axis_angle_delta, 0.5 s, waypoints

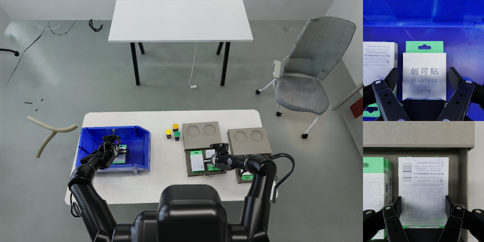R 420 -203 44, 32 3 -95, 8 -100 -1, 66. L 473 371 49, 36 2 -93, 5 -100 0, 82. Camera 1 8 1275, 49 -2 -87, -1 -100 1

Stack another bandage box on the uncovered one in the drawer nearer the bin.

right position: 0.0 -0.2 -0.4; rotation: -0.70 0.45 -0.56 0.2; gripper: 8.0
left position: 0.1 -0.2 -0.9; rotation: -1.00 0.04 -0.04 0.8; gripper: 8.1
